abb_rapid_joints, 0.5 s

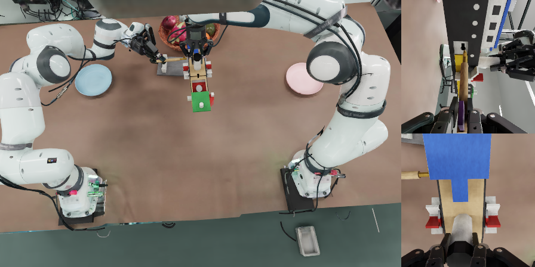R joints 19 30 32 -79 -2 94 49, 421 -45 294, -31 0 -95, 1 -100 -1, 31. L joints 0 62 -25 -71 -55 80 36, 499 111 213, -68 -74 3, 6 -2 100, 13. Camera -203 -15 1121, 34 -2 -94, -8 -100 -1
T_ROB_R: MoveAbsJ [19.2,29.7,31.7,-79.2,-2.0,94.1,49.3], vmax, fine, tool0;
T_ROB_R: g_MoveTo 30.6;
T_ROB_L: MoveAbsJ [0.5,61.7,-25.4,-71.1,-54.7,79.6,36.2], vmax, fine, tool0;
T_ROB_L: g_MoveTo 12.6;

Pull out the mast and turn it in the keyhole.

T_ROB_R: g_MoveTo 0.2;
T_ROB_L: MoveAbsJ [-0.3,63.4,-25.4,-68.2,-53.8,79.0,35.6], vmax, fine, tool0;
T_ROB_L: g_MoveTo 0.3;
